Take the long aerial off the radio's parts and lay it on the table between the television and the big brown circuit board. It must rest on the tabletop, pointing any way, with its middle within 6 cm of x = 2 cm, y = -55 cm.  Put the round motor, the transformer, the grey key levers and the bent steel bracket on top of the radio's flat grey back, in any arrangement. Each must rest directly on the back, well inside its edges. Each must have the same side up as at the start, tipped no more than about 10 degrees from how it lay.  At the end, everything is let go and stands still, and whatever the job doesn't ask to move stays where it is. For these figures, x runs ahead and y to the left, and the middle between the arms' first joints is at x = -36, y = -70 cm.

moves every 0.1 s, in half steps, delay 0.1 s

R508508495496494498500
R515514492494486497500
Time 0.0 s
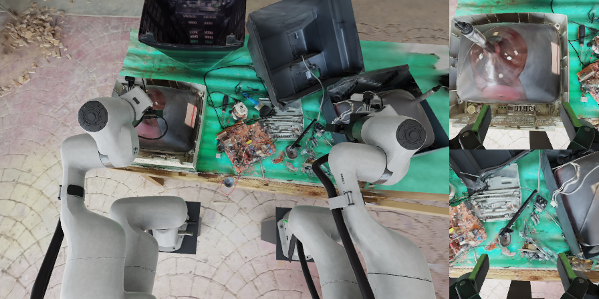C571 R606699342503590544600500493091e582650196 L425693354501587549600501495091e435651203

R528530483485474496500
R540544476481464492500
R543556473475456491500
R543564471475452491500
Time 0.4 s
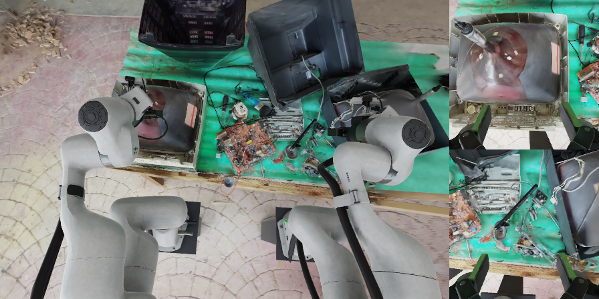C571 R611704339500592538600497507091e584649197 L425693354501587549600501495091e435651203

R541570471473450491500
R541574471473450491500
R539578472473450491487
R539582472475452491487
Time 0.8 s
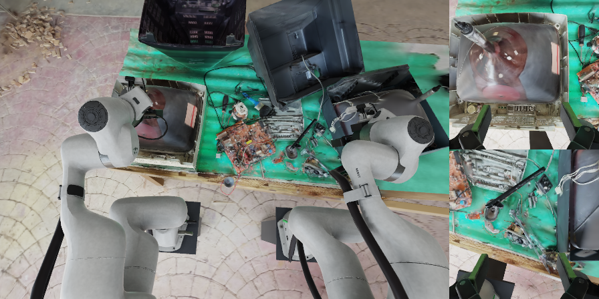C571 R616715334497597526595495530089e589645201 L425693354501587549600501495091e435651203

R537584472477456490480
R535586470479458490491
R533586472481462492483
R531586475483464492491
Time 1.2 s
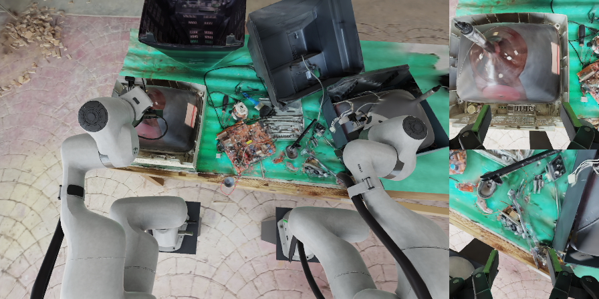C571 R621728329496599513587497549068e592641206 L425693354501587549600501495091e435651203

R532588479485466494483
R532588480487468493491
R534590480489472493483
R534590480491474495491
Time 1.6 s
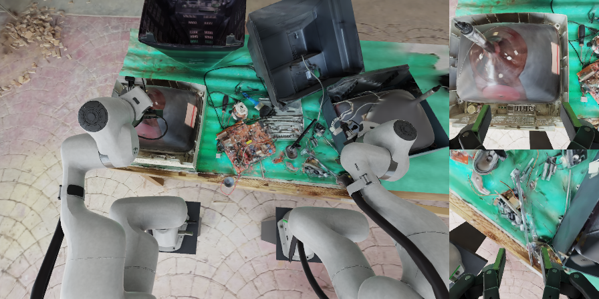C571 R625741325498600505579499562049e595637212 L425693354501587549600501495091e435651203

R536590478493478495484e522472554
R536586478494482497492e522474554
R529562485496486496493
R523554490498490498500
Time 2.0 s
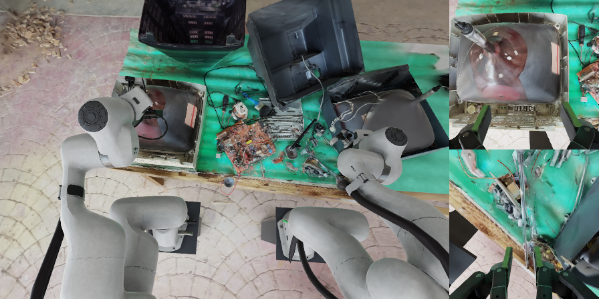C571 R629754320499600501574501568033e597633219 L425693354501587549600501495091e435651203

R521546494500490498500
R519544494502492498500
R519542494502492498500
R514530497502494498500
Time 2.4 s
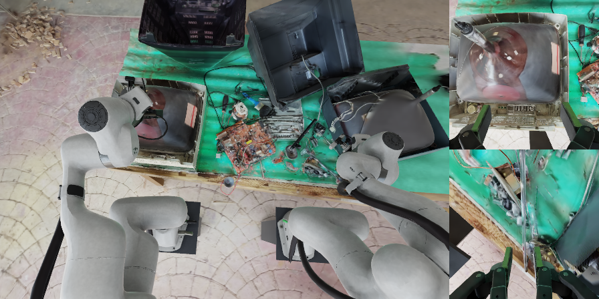C571 R632760319499600500572501569033e598631224 L425693354501587549600501495091e435651203

R514524499502494498500
R512520501
R512520501
R510522499
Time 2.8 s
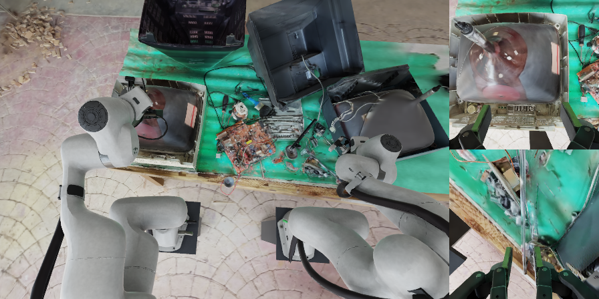C571 R633763318499600499571501570033e599629228 L425693354501587549600501495091e435651203

R510522499
R510522499
R508516501e517500512
R506510503e517500506
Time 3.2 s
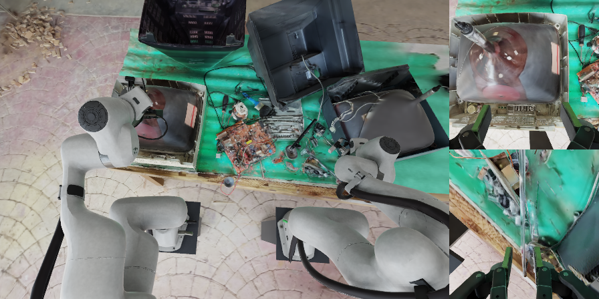C571 R634766317499600499571501570033e599629230 L425693354501587549600501495091e435651203

R505506506
R503502508
R505500508
R505500508
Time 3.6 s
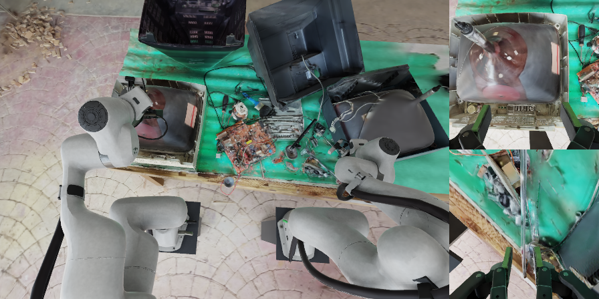C571 R634766317499600499571501571033e601629231 L425693354501587549600501495091e435651203

R503500506
R502500504
hold
hold
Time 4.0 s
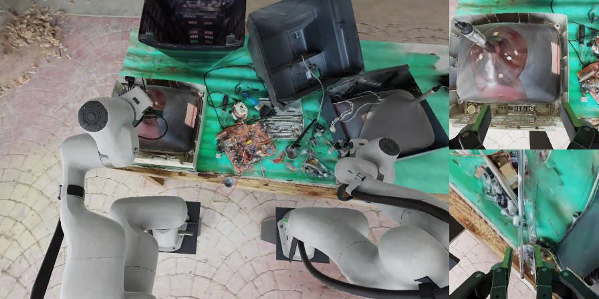C571 R634766318500600500570500571033e601629231 L425693354501587549600501495091e435651203

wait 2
R498514498
R496530498
R494550497
R493566493496498500500
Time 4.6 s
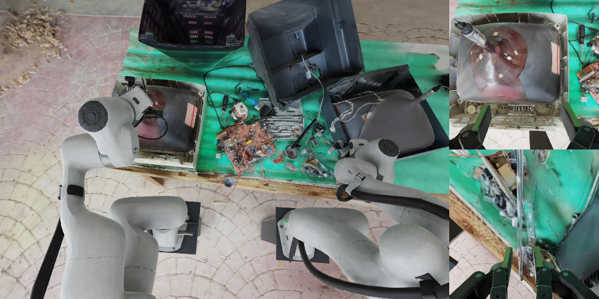C571 R634769318500600502570499571033e602628235 L425693354501587549600501495091e435651203

R495572492
R499572492494498499500
R501564492
R505558493
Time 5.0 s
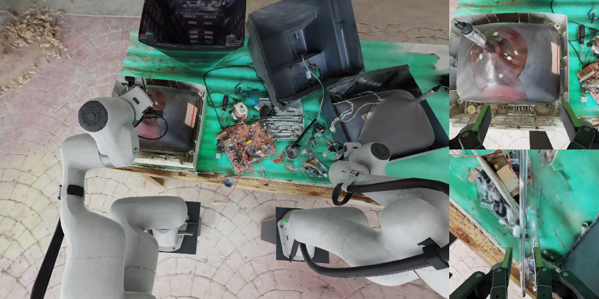C571 R632778318500600501570499571033e604626247 L425693354501587549600501495091e435651203

R505544493
R507532493
R507522493
R506514495
